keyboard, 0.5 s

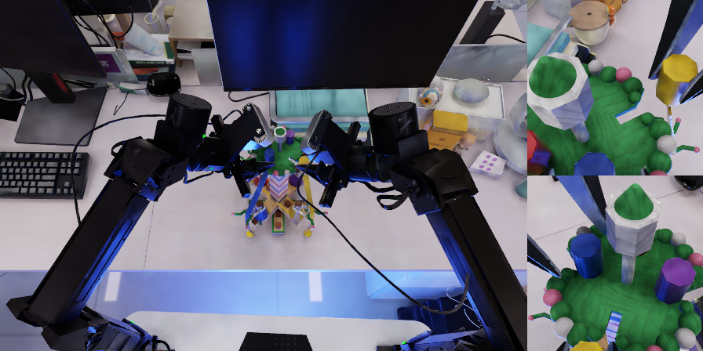R 61 597 307, -75 58 33, 41 1 91, 18. L -14 603 326, 76 58 29, 36 0 -93, 41. Camera 945, -2 90 43, 100 3 0

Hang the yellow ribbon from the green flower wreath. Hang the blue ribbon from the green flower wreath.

R> a20 f1 w19 x13 L> a27 r21 s10
